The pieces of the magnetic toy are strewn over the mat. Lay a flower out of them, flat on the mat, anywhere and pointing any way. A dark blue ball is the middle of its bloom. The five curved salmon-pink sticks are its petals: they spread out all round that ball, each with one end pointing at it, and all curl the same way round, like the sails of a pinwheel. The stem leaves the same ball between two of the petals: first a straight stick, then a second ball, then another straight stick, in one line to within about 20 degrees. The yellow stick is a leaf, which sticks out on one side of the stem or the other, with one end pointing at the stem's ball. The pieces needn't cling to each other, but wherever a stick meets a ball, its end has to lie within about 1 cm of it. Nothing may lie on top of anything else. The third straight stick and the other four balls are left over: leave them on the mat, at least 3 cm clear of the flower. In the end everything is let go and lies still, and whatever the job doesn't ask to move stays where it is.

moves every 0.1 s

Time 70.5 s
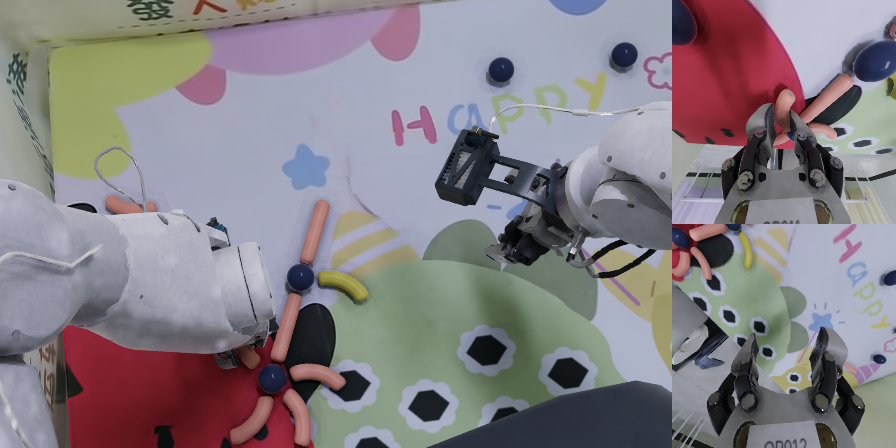C571 R540715324468593515545501589074e585592274 L467757300501600500596499528017e439620286

L502513498
L501508499
L501505500
L500503500500500500514
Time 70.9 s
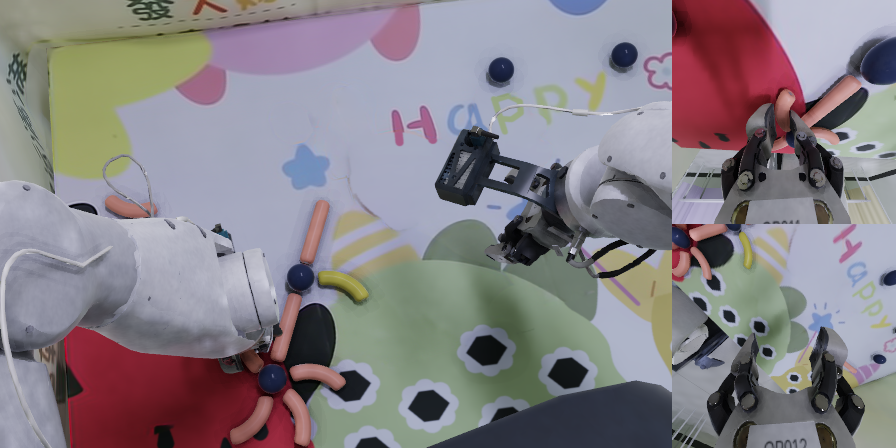C571 R540715324468593515545501589074e585592274 L468760300501600500596499528018e440623287

L500502501500500500512
L499501501500500500508
hold
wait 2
L500484500
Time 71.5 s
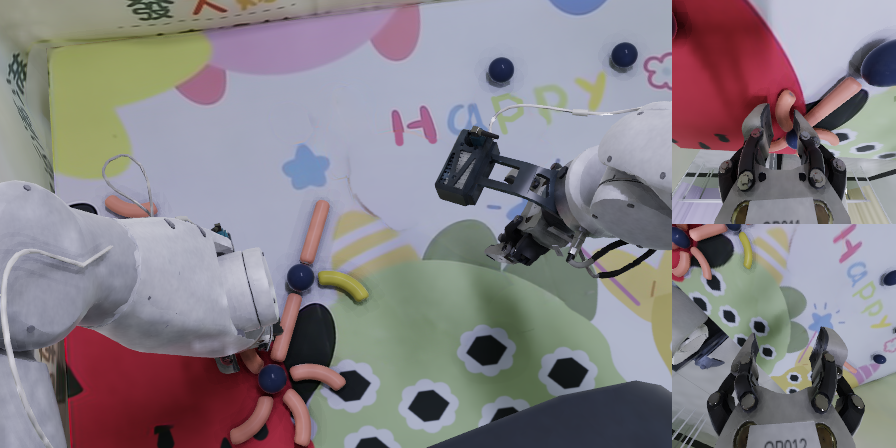C571 R540715324468593515545501589074e585592274 L468759300501600500596499529028e439622286

L500467500
L493458511503494500518
L486458521505489501518
L489475515504493501511
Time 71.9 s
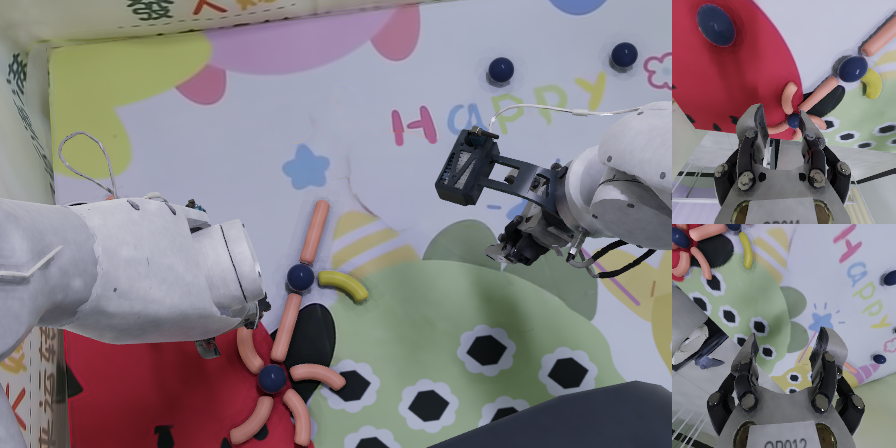C571 R540715324468593515545501589074e585592274 L464745304500600503593499537044e436611281

L497491506
hold
hold
hold
L500500506501498500500e500502501
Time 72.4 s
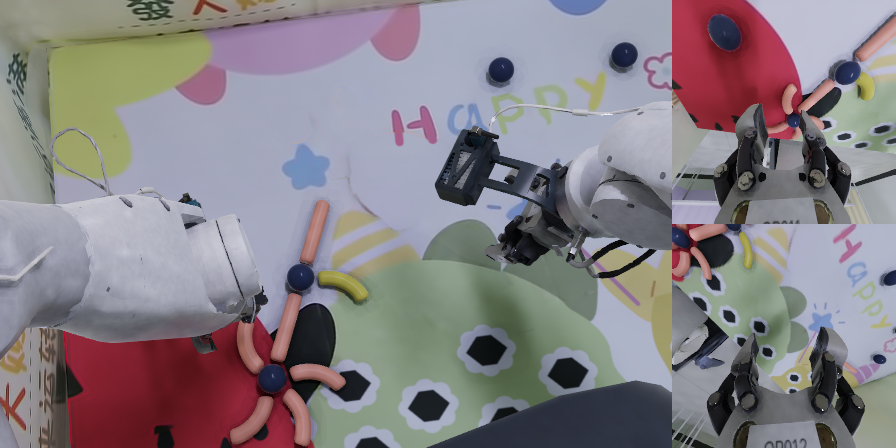C571 R540715324468593515545501589074e585592274 L464743305499600504593499538045e435610281

L498502521505492501500e499506503
L494504541509485503500e499513506
L489505555512479504500e498519508
L483504562513474506500e498524509
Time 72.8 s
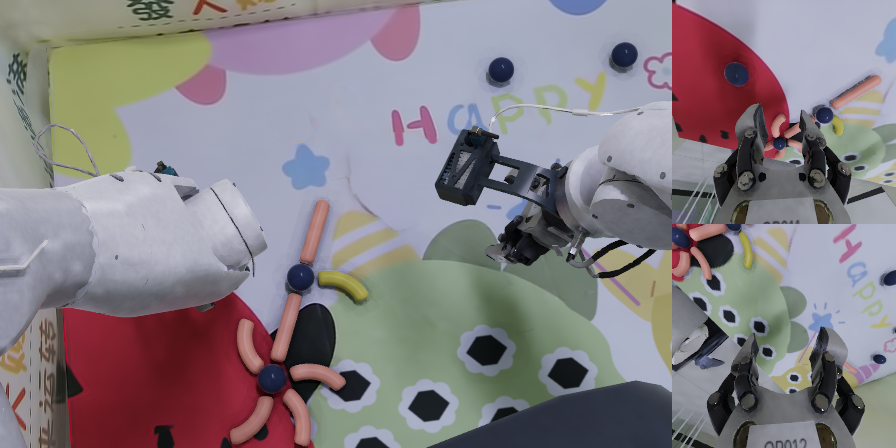C571 R540715324468593515545501589074e585592274 L459745322491598516580498560045e435615283

L475504560512471507500e497528509
L469503553511470508500e497530509
L464504542508469508500e497530507
L465504529504471507500e498530506
